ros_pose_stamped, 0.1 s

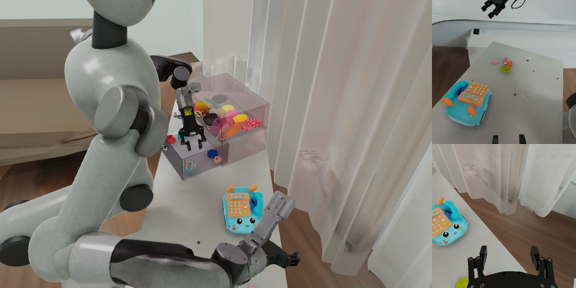R 255 -440 255, 76 30 -57, 37 -93 1, 69. L 226 35 226, -11 -78 -62, -99 8 8, 33. Camera -72 -763 902, 34 71 -62, 91 -42 1
right_pose: {position: {x: 0.2548, y: -0.4396, z: 0.2553}, orientation: {x: -0.870, y: -0.170, z: -0.455, w: 0.081}}
right_gripper: {position: 0.0694}
left_pose: {position: {x: 0.2257, y: 0.0353, z: 0.2256}, orientation: {x: 0.624, y: -0.647, z: 0.269, w: 0.346}}
left_gripper: {position: 0.0335}

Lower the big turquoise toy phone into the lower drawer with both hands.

left_pose: {position: {x: 0.2369, y: 0.0042, z: 0.2182}, orientation: {x: 0.630, y: -0.622, z: 0.258, w: 0.387}}
